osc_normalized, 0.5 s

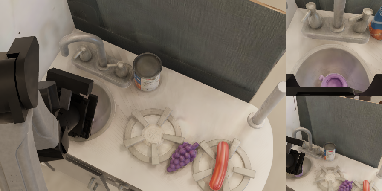R 274 144 -10, 68 7 -73, 13 -99 3, 47. Camera 76 -126 883, 33 17 -93, 46 -89 0

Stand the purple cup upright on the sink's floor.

[0.002, 0.002, -0.038, 0.000, 0.000, -0.003, -0.11]
